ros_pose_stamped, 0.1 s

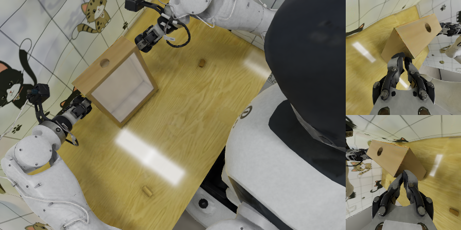R 506 -74 253, 43 66 -62, 22 -74 -63, 0. L 527 166 249, 17 -78 -60, -46 -60 65, 0. Camera 181 196 1023, 13 -19 -97, -81 -58 0
right_pose: {position: {x: 0.5062, y: -0.0736, z: 0.2529}, orientation: {x: -0.899, y: -0.025, z: -0.250, w: 0.360}}
right_gripper: {position: 0.0000}
left_pose: {position: {x: 0.5269, y: 0.1657, z: 0.2489}, orientation: {x: 0.877, y: -0.178, z: 0.178, w: 0.409}}
left_gripper: {position: 0.0000}

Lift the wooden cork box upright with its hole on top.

right_pose: {position: {x: 0.4902, y: -0.0681, z: 0.2505}, orientation: {x: -0.893, y: -0.038, z: -0.255, w: 0.369}}
left_pose: {position: {x: 0.5125, y: 0.1608, z: 0.2476}, orientation: {x: 0.867, y: -0.192, z: 0.184, w: 0.422}}
